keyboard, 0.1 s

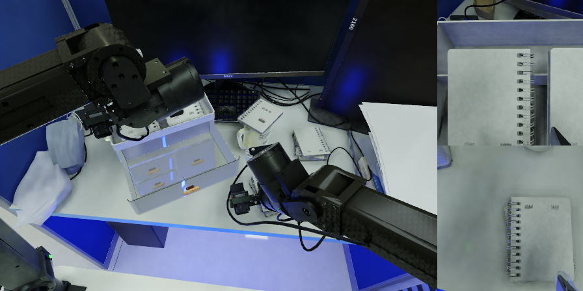R 99 505 268, -11 84 53, 98 -1 20, 87. L -162 341 358, -32 67 67, 91 2 41, 89. Camera 616, 0 78 62, 100 0 0

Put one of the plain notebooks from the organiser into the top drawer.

R> d12 f12 w9 k2 e1
